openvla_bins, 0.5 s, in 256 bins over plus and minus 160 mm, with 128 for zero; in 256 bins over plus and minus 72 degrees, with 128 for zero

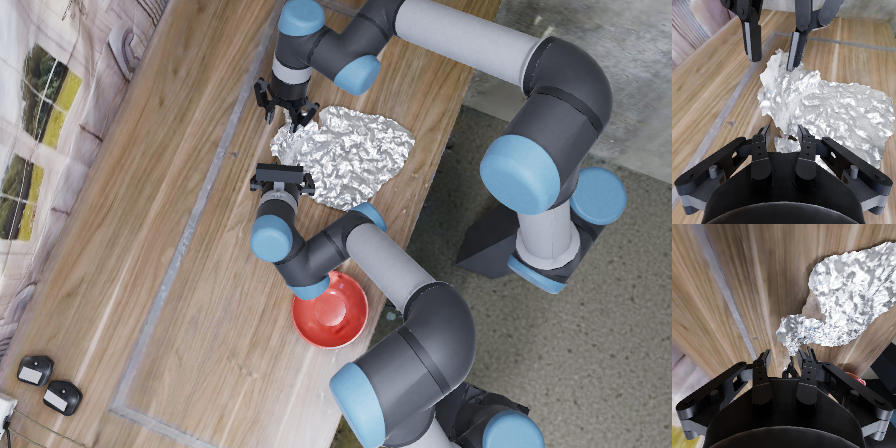R -112 -214 1414, -19 51 84, 91 42 -5, 43. L -107 -118 1472, 4 -52 85, 100 8 0, 43. Camera 1511, 0 -15 -99

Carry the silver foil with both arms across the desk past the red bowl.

127 130 132 127 129 129 129 128 126 131 128 128 128 129
